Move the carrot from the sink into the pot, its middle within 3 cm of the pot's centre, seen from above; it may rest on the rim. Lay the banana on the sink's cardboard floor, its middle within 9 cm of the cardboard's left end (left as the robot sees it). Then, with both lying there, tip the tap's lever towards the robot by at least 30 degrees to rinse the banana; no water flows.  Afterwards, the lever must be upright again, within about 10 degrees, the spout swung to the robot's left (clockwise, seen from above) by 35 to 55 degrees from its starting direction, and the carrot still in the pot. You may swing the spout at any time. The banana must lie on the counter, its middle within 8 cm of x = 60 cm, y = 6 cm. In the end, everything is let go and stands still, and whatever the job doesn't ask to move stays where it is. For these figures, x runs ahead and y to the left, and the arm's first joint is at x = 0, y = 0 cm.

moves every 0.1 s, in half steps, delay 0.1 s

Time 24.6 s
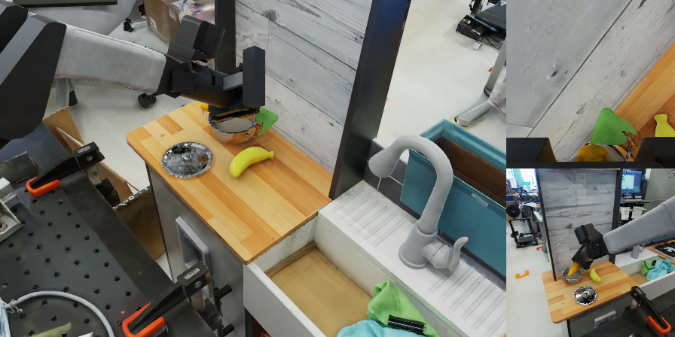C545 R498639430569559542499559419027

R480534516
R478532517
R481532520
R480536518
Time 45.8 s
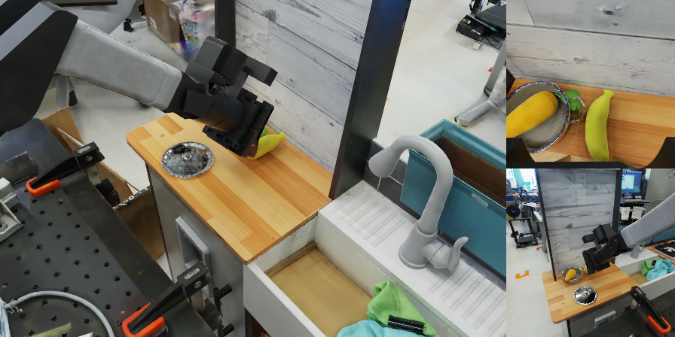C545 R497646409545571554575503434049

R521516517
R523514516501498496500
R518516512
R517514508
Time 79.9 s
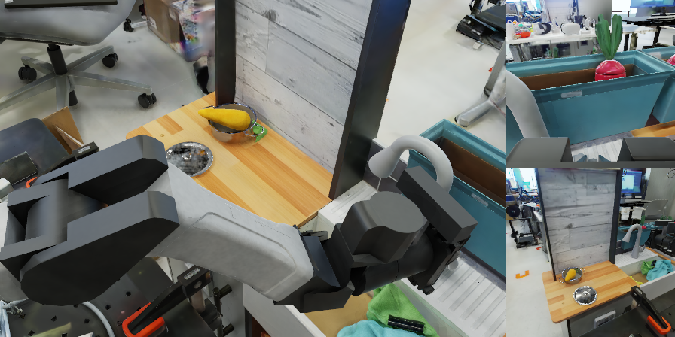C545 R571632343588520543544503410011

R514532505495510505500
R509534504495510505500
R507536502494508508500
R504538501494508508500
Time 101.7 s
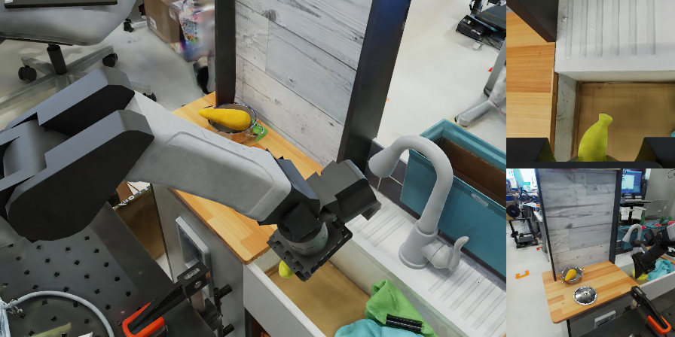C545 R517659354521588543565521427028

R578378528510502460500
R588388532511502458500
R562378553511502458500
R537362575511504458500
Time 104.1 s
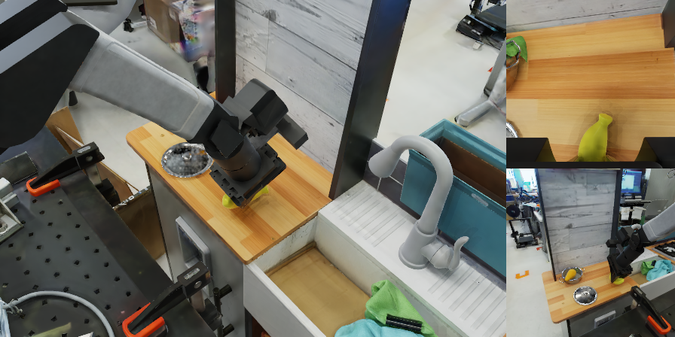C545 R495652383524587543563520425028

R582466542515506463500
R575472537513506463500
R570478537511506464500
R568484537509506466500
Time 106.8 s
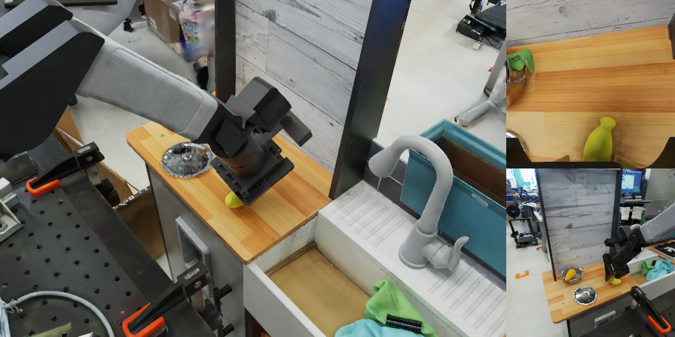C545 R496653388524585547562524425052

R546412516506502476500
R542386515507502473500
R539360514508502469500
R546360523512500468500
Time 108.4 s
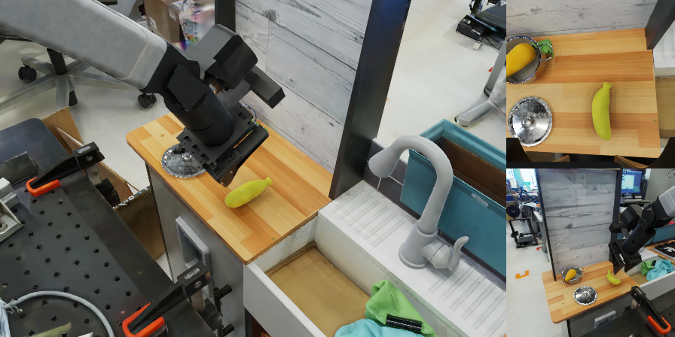C545 R487632379528587540563514424052

R540418531515496471500
R540418532515496473500
R540422532515498473500
R538432533516498477500
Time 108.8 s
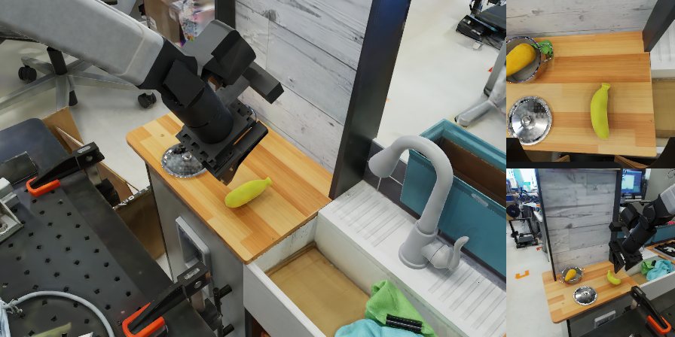C545 R487629379531587540565512425052

R531452529514500482500
R522476519509500489500
R511496509505500495500
R503504503
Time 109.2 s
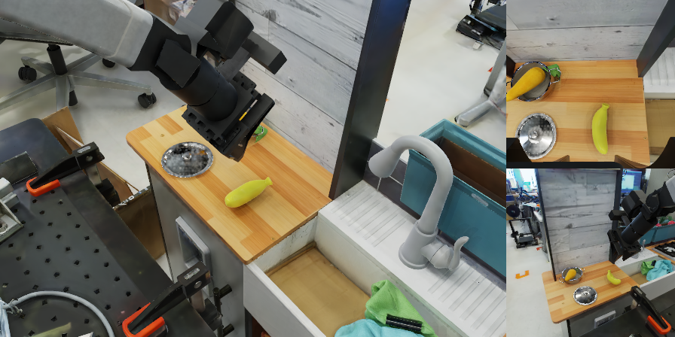C545 R492621382538581545566510426052

R501508502
R498508499
R497510497
R495510497
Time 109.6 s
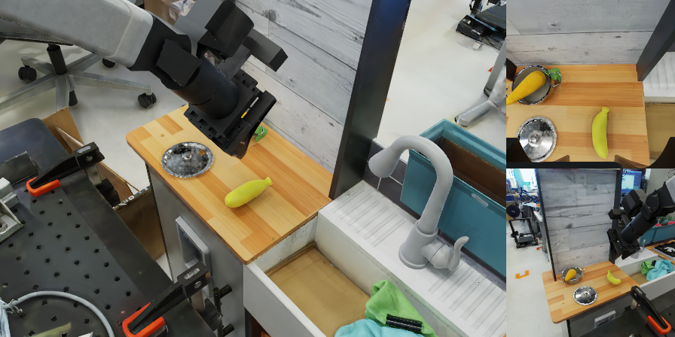C545 R492621383539580546566510426052

R495510497
R495510497
R495510497
R495510497
R495510497
R497508497
R498508499
R498506499
R498506499
R498506499
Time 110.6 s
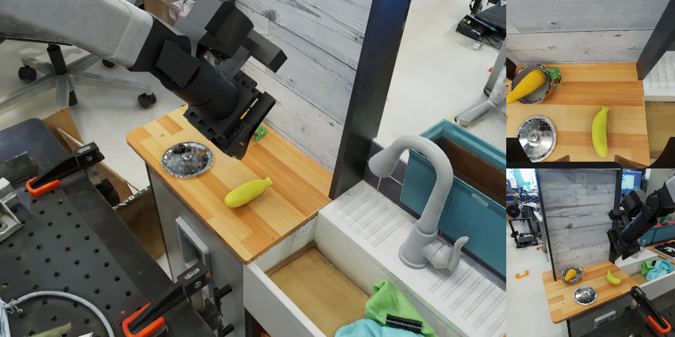C545 R492621383539580546566510426052

R498506499
R498506499
R498506499
R498506499
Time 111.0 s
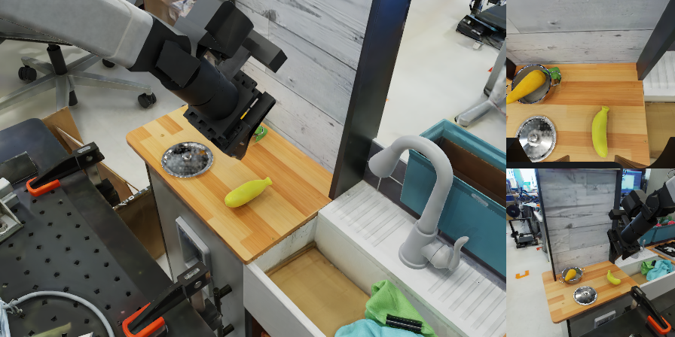C545 R492621383539580546566510426052

R498506499
R498504499
R498504501
R498504501
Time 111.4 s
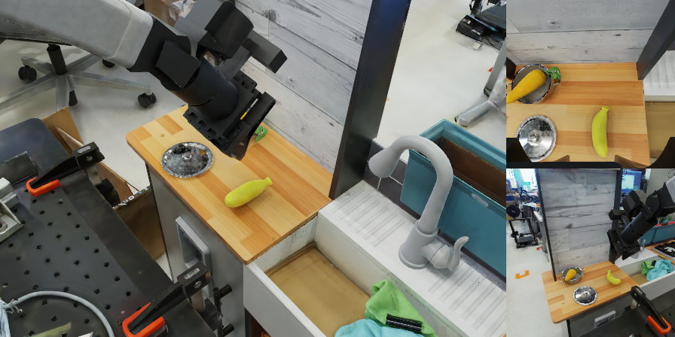C545 R492621383539580546566510426052

R500504500
done
